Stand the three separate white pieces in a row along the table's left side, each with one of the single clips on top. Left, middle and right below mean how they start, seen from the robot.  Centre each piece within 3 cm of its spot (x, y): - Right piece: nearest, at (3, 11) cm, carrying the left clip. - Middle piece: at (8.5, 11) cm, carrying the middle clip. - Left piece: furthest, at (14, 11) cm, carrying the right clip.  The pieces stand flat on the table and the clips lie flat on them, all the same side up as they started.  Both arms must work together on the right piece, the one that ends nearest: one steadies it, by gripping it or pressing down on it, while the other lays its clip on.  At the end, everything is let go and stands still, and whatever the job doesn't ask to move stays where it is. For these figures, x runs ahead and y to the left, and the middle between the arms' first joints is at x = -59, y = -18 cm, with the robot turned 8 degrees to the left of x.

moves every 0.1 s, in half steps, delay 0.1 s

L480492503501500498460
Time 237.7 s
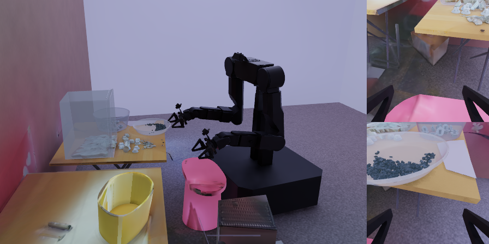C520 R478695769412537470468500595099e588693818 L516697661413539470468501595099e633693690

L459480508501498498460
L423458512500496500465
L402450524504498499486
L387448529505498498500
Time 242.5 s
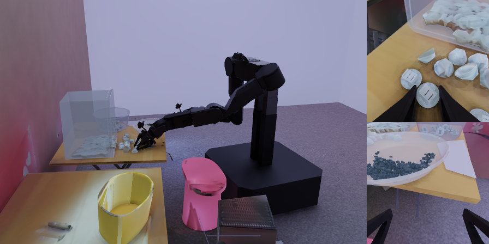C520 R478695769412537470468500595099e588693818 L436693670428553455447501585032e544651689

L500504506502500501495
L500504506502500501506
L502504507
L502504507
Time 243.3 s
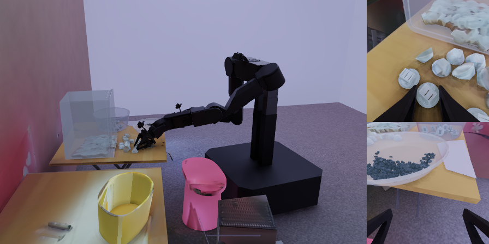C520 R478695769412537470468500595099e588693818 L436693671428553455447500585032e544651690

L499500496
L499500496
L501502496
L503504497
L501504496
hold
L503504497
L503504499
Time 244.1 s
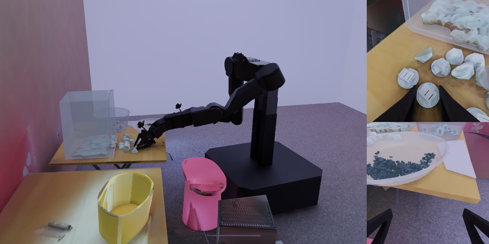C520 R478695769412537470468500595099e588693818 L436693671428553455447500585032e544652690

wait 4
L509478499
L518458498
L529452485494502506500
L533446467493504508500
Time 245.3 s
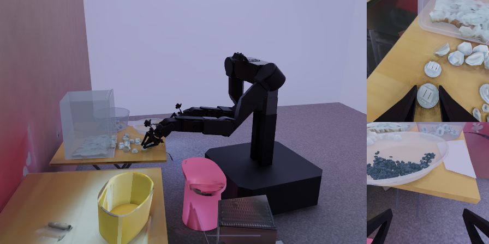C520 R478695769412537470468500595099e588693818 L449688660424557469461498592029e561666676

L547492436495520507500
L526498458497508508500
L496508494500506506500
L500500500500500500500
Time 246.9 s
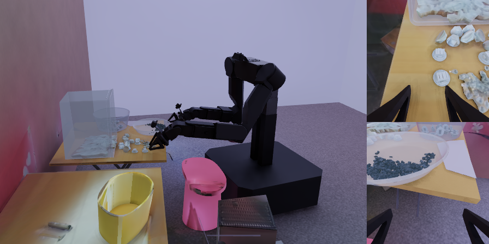C520 R478695769412537470468500595099e588693818 L456684657420560499497498600049e572665658

L493488514494536487500
L491502520497524490500
L488508515498512493500
L486518516499508496500
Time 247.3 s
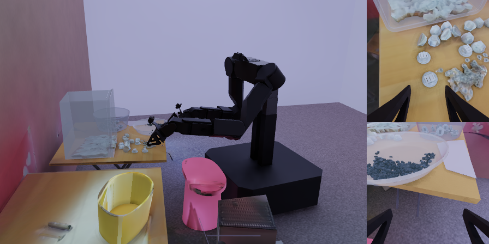C520 R478695769412537470468500595099e588693818 L455682661426565515520499598049e568657653

L479524510
L478524509
L481522510
L489510507
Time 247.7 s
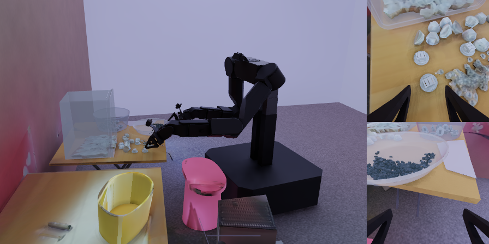C520 R478695769412537470468500595099e588693818 L452686662427566517521498598049e566655654

L494502504
L494496504
L494496504
L494494506
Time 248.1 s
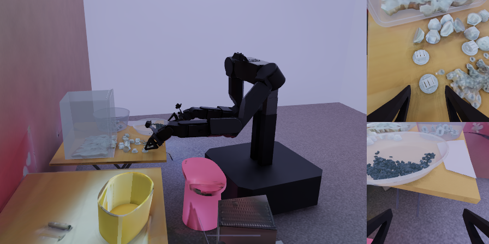C520 R478695769412537470468500595099e588693818 L452688662427566517521498598049e565655655

L494494506
L495494507
L497498503
hold
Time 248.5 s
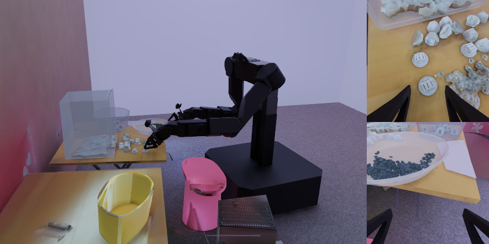C520 R478695769412537470468500595099e588693818 L451687663427566517522499598049e564654655

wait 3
L501502498498502499500
L499504497498506499500
L492512499
L488518498
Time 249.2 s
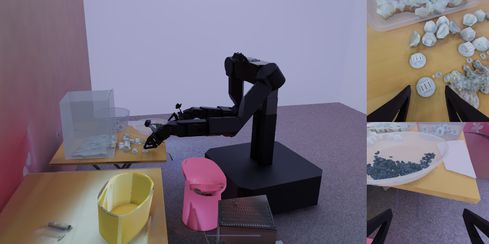C520 R478695769412537470468500595099e588693818 L451687663427566518525500597049e563653655

L490520505
L495518509
L495514502
L494512500
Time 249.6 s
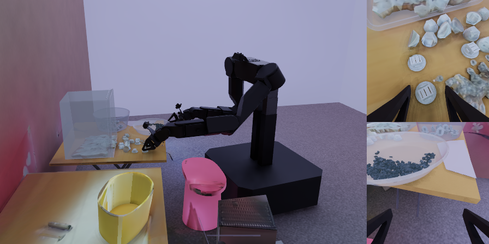C520 R478695769412537470468500595099e588693818 L448690664427566518524500597049e561651656

L492514499
L496514501
L500514500
L503510497500500500495
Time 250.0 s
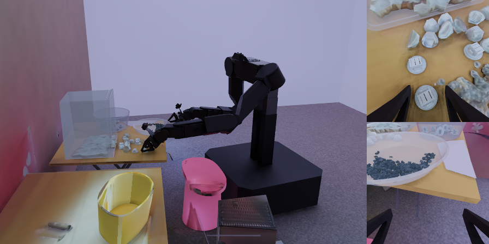C520 R478695769412537470468500595099e588693818 L447692664427566518524500597049e559650657

L503506499500502500495
L503504499500500500492
L501504496500498500492
L501502498500500500492
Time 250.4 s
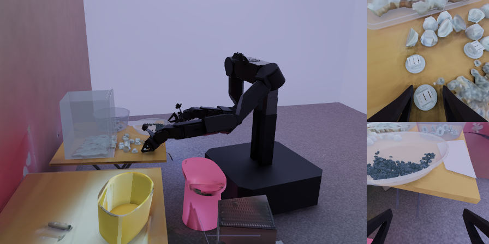C520 R478695769412537470468500595099e588693818 L447693664427566519525500597040e559650657

L503502499500500500492
L501502498500500500492
L503502499500500500492
L503502499501500498493
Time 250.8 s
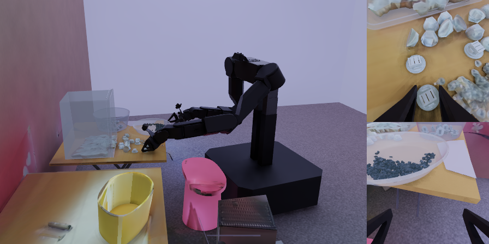C520 R478695769412537470468500595099e588693818 L447693664427566519525500597031e559650657

L503502499500500500495
L501502498500500500506
hold
hold
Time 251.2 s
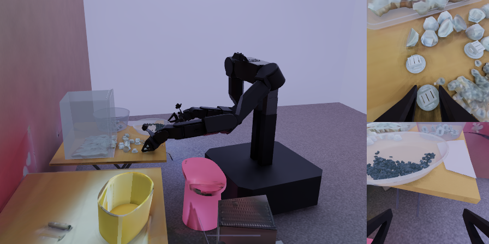C520 R478695769412537470468500595099e588693818 L447693664427566519525500597031e559650657

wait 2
L505484493
L507464486503498499500
L515454469502494501500
L522450451500492506500
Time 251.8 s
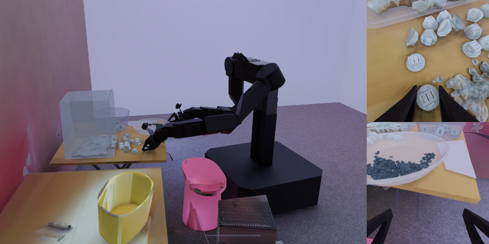C520 R478695769412537470468500595099e588693818 L448690663429568518525499597031e560650656

L536474436501488504500
L544496427501484503500
L531506443501488503500
L517508459501494503500
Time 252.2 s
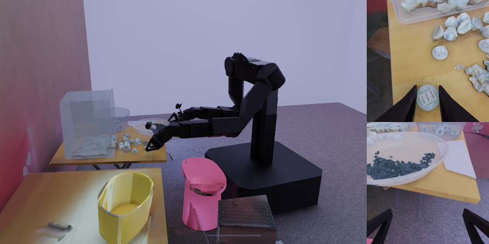C520 R478695769412537470468500595099e588693818 L454687651427567512516500599031e566653651

L496512488
L484522503
L484528503
L481514512
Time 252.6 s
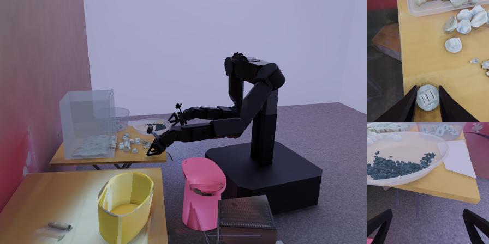C520 R478695769412537470468500595099e588693818 L455691647426566510513500599031e568653650

L486498508
L494496504
L495494502499502502520
L495494502499502502520
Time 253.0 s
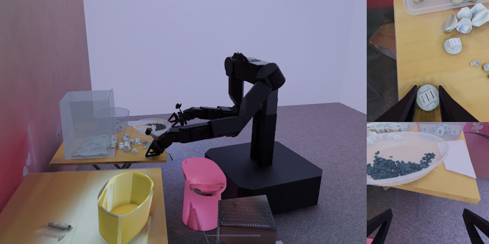C520 R478695769412537470468500595099e588693818 L453692648426566511514499599034e566652651

L496496501498500499512
L496492501
L495492502
L496494505
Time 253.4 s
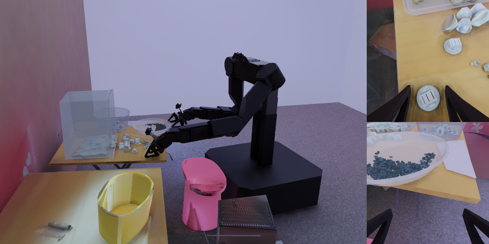C520 R478695769412537470468500595099e588693818 L453692647426566511514500599050e565651651

L496496505
L499498504
hold
hold
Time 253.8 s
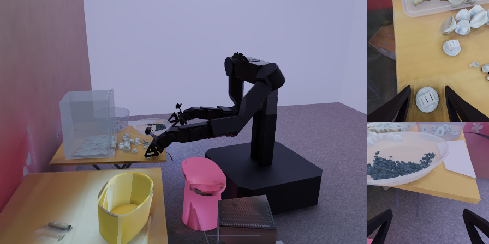C520 R478695769412537470468500595099e588693818 L453692648426566511514500599050e565651651

hold
L501476498
L499450496
L483432513502496507500
L471430526500492511500
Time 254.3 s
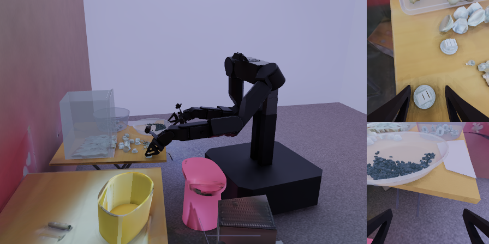C520 R478695769412537470468500595099e588693818 L453689649428569510514500599050e565651651

L470454540502484513500
L467474556502476518500
L470496564505470517500
L477522562504466512500
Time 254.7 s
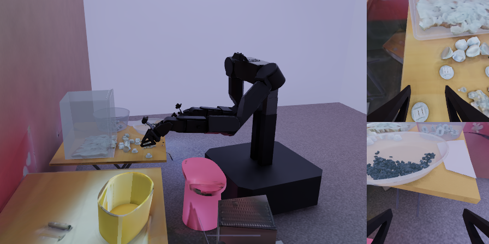C520 R478695769412537470468500595099e588693818 L446679653421562495495502600050e562654657

L475520557503476510500
L473512552504488508500
L478524520502494501500
L484542496
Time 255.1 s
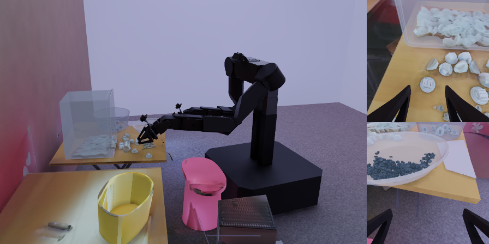C520 R478695769412537470468500595099e588693818 L440681664418555484481500598050e557658668

L487534484
L490530486
L495522496
L499514502
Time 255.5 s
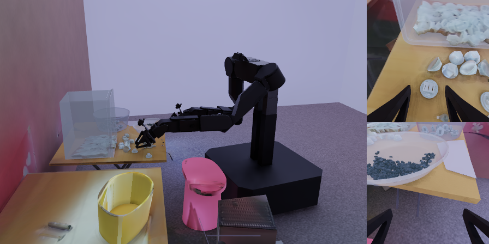C520 R478695769412537470468500595099e588693818 L438686662419556482480501598050e554655670

L500504500
hold
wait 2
L494510500
L487518500
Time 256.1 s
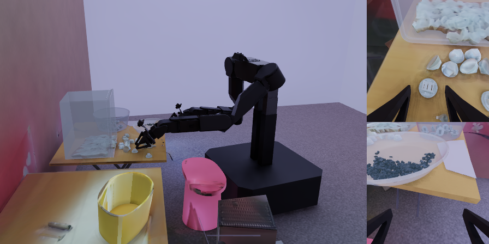C520 R478695769412537470468500595099e588693818 L437687662419557483480501598050e553654670

L487522502
L493520502
L496518499
L495518496
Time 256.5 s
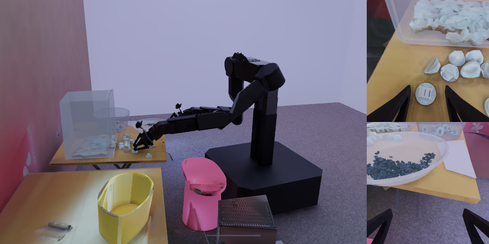C520 R478695769412537470468500595099e588693818 L435689662419556483480501598050e550651671

L493516495503500499500
L496514499
L501516498
L503514499503498499495
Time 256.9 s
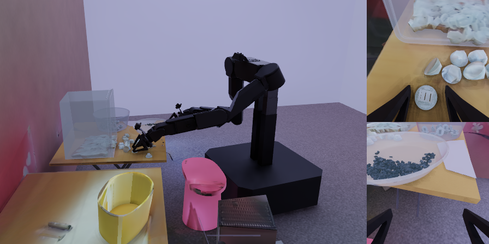C520 R478695769412537470468500595099e588693818 L434691662419556483480500598050e548648672

L502508501503498499495
L499500502502500501492
L500498500502500501492
L501498498500500500492
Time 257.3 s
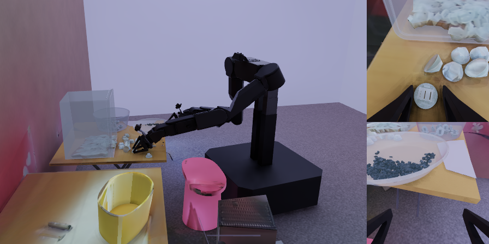C520 R478695769412537470468500595099e588693818 L434693662419557484480500598040e548648672

L501498498500500500492
L501498498499500502492
L501498498499500502492
L503502497500500500495
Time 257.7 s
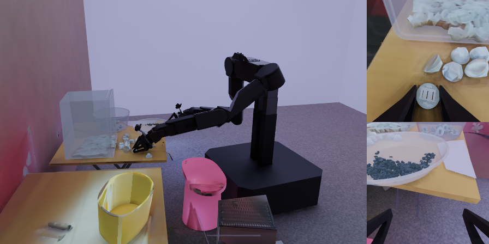C520 R478695769412537470468500595099e588693818 L434693662419557484480500598032e548648672

L503504499500500500495
L500500500500500500506
hold
hold
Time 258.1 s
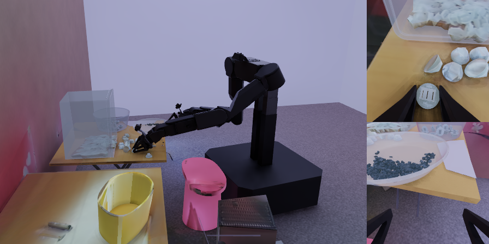C520 R478695769412537470468500595099e588693818 L434693662419557484480500598032e548648672

hold
L504482495
L507464488
L516456468
L527468448
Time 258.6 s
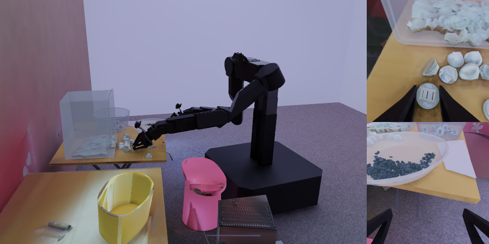C520 R478695769412537470468500595099e588693818 L434688662420557485481500598032e550650671

L541494428499494502500
L547510419
L535522434
L522522444
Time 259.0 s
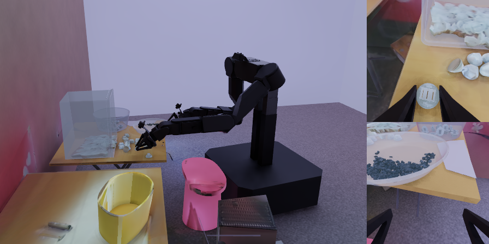C520 R478695769412537470468500595099e588693818 L441685649419556483479500598032e556653664

L500528477
L488542491
L485538499500498494500
L485524505
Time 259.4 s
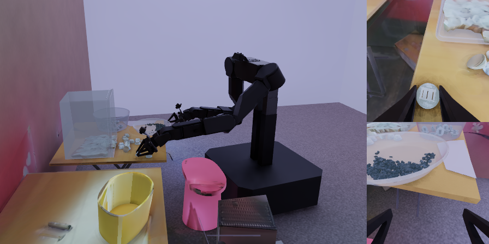C520 R478695769412537470468500595099e588693818 L441690643419555482478500597032e557652661

L492516505
L500514500
L502510501499502497518
L499506502499502497518
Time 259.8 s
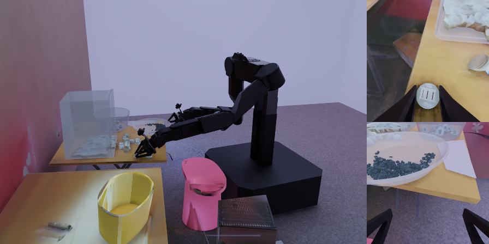C520 R478695769412537470468500595099e588693818 L440691644419556482478499597035e554649662

L501506498499500497512
L501506498
hold
hold
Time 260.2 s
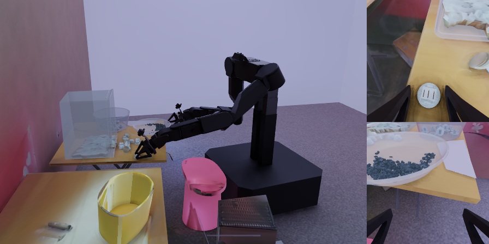C520 R478695769412537470468500595099e588693818 L440692644419556482478499598049e554649662

hold
hold
hold
hold
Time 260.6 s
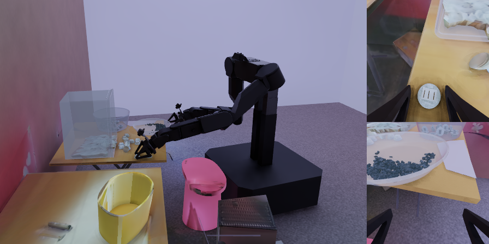C520 R478695769412537470468500595099e588693818 L440692644419557482478500598049e554648662

hold
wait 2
L503480497
L506460496501498498500
L509440510
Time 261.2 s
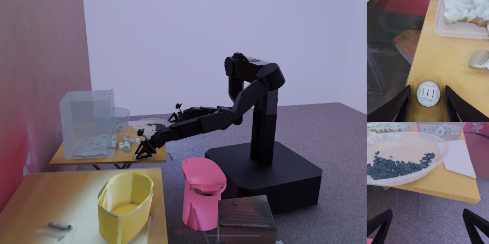C520 R478695769412537470468500595099e588693818 L440691644421559482478500598049e554649663

L517440519498500506500
L536472547499512504495
L544488571499524502495
L553496588500534500492
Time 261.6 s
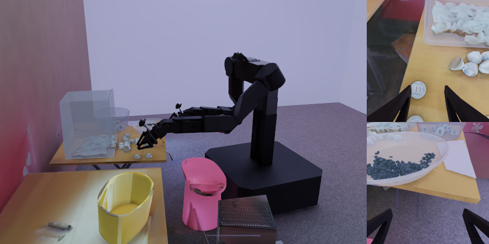C520 R478695769412537470468500595099e588693818 L443682652420559486483501598046e559655662

L558498598501542498494
L562496599498544499500
L564496598498544499500
L566500601499546497500
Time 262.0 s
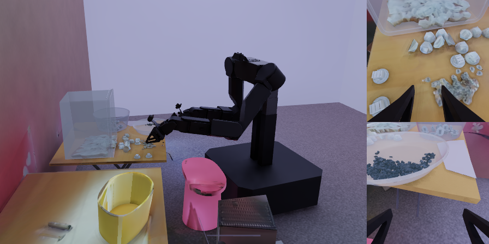C520 R478695769412537470468500595099e588693818 L453682673421561510513500599039e568663661

L564502598499544497500
L561502595499540496500
L560504592499536496500
L545508570500520500500
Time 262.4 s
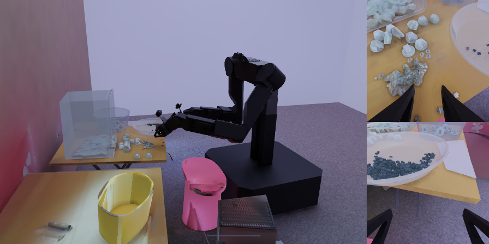C520 R478695769412537470468500595099e588693818 L464682693430564533542500591039e572666660

L535516551
L522528534
L512532530
L505528521
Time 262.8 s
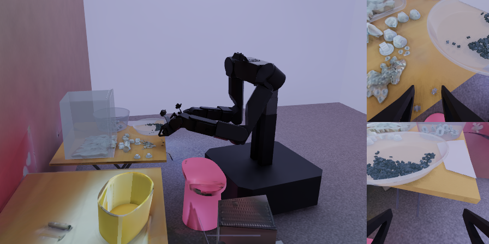C520 R478695769412537470468500595099e588693818 L468685701432564536547501588039e575669662

L508530514
L511532506
L511526504
L509518503
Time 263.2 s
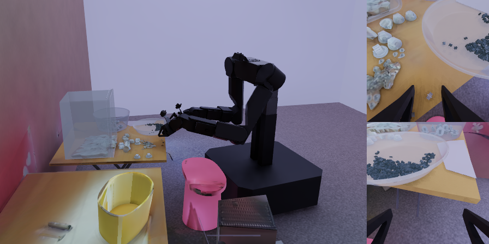C520 R478695769412537470468500595099e588693818 L468687703431563536548501588039e574670663

L509516503
L509516503
L508514503
L504506501
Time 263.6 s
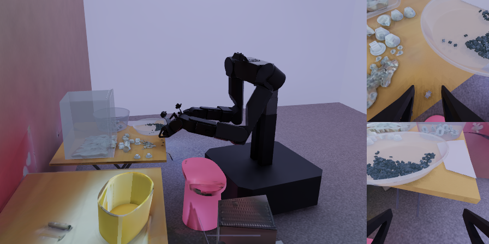C520 R478695769412537470468500595099e588693818 L469688703432563537548501588039e575670663

hold
hold
L498508499500504500495
L495512496500508500495
L495512492499504497492
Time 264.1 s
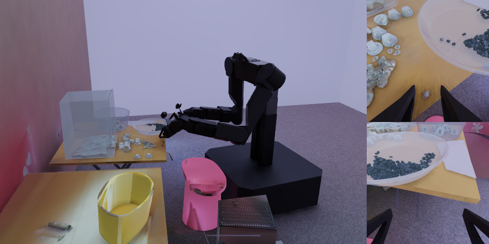C520 R478695769412537470468500595099e588693818 L469690704433563538550500587035e575671663

L493506491501500498495
L491498495
L492500497
L494500498
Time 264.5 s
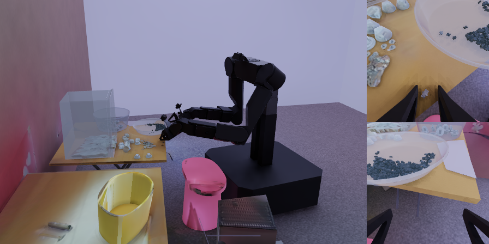C520 R478695769412537470468500595099e588693818 L469693704434564540551499586028e575671663

L497504497
L496506499
L497506497
L497504497
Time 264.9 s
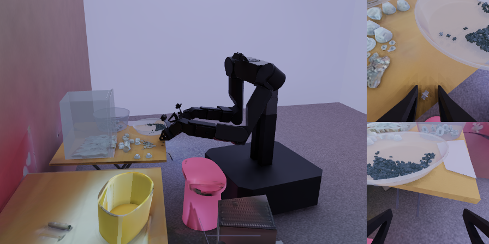C520 R478695769412537470468500595099e588693818 L469693704433563540551499586028e575670663

L497504497
L497504497
L497504497
L497504497
L499504497
L499504497
